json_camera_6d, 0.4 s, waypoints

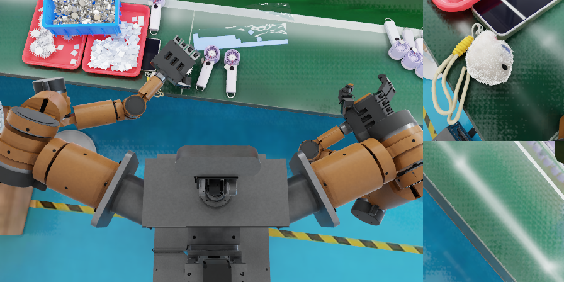R 564 -199 1308, 0 -63 78, -100 2 1, 91, tips -95 -65 156, -133 -160 151, -109 -180 149, -37 -91 43, -19 -109 35. L -111 -302 1449, -9 11 99, 5 -99 12, 63, tips -95 72 151, -111 135 153, -88 155 152, -37 90 43, -18 109 35. Camera 1358, 1 -23 -97
{"right": {"position": [0.564, -0.199, 1.308], "rotation": [0.021, 0.780, 0.625, -1.000, 0.015, 0.015], "gripper": 0.091, "thumb": [-0.095, -0.065, 0.156], "index": [-0.133, -0.160, 0.151], "middle": [-0.109, -0.180, 0.149], "ring": [-0.037, -0.091, 0.043], "little": [-0.019, -0.109, 0.035]}, "left": {"position": [-0.111, -0.302, 1.449], "rotation": [-0.995, -0.056, -0.085, 0.046, -0.992, 0.119], "gripper": 0.063, "thumb": [-0.095, 0.072, 0.151], "index": [-0.111, 0.135, 0.153], "middle": [-0.088, 0.155, 0.152], "ring": [-0.037, 0.090, 0.043], "little": [-0.018, 0.109, 0.035]}}

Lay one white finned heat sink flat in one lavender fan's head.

{"right": {"position": [0.564, -0.199, 1.308], "rotation": [0.021, 0.780, 0.625, -1.000, 0.015, 0.015], "gripper": 0.091, "thumb": [-0.095, -0.065, 0.156], "index": [-0.133, -0.159, 0.151], "middle": [-0.109, -0.180, 0.149], "ring": [-0.038, -0.091, 0.042], "little": [-0.019, -0.109, 0.034]}, "left": {"position": [-0.111, -0.301, 1.451], "rotation": [-0.995, -0.056, -0.084, 0.046, -0.992, 0.119], "gripper": 0.062, "thumb": [-0.095, 0.071, 0.151], "index": [-0.111, 0.135, 0.153], "middle": [-0.087, 0.154, 0.152], "ring": [-0.037, 0.091, 0.042], "little": [-0.019, 0.109, 0.035]}}
